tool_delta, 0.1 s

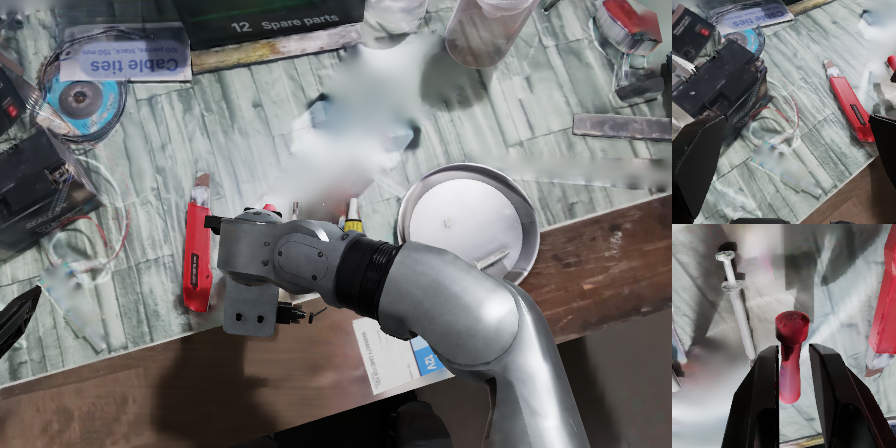R -71 665 133, -6 97 22, -99 -9 12, 15. L -287 524 69, 31 59 74, 94 -5 -35, 82. Camera 713, 1 98 22, 100 -1 0

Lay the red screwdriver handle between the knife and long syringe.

R504512509499499491485 L500500500500500500501
